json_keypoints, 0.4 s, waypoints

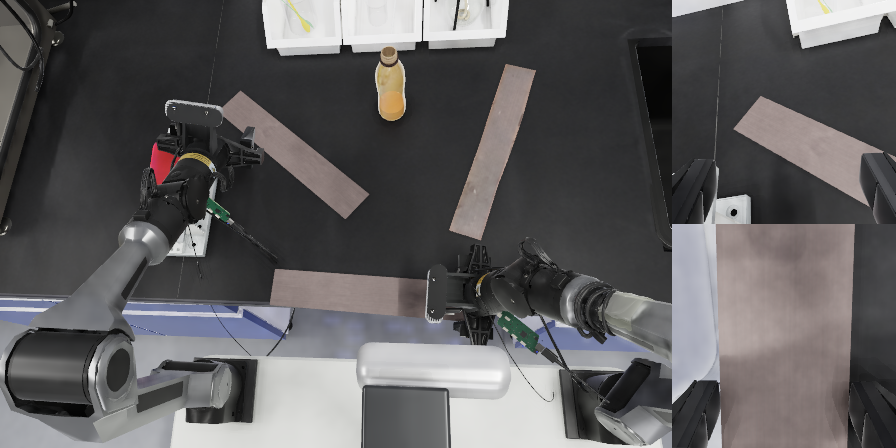R 147 -97 9, 9 25 -97, 100 -4 8, 62. L 396 290 157, 83 0 -55, -11 -98 -17, 69. Camera -20 -9 834, 34 14 -93, 4 -99 -14
{"right": {"points": [136.1, -126.2, 124.9, 105.8, -95.1, 5.7, 187.9, -98.4, 12.5]}, "left": {"points": [296.4, 289.6, 223.4, 391.5, 246.0, 149.7, 401.4, 333.2, 164.8]}}

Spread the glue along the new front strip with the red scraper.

{"right": {"points": [136.2, -126.2, 123.6, 105.9, -97.2, 4.5, 184.2, -100.2, 9.7]}, "left": {"points": [224.7, 373.0, 239.5, 300.4, 340.0, 143.4, 301.6, 421.1, 151.0]}}
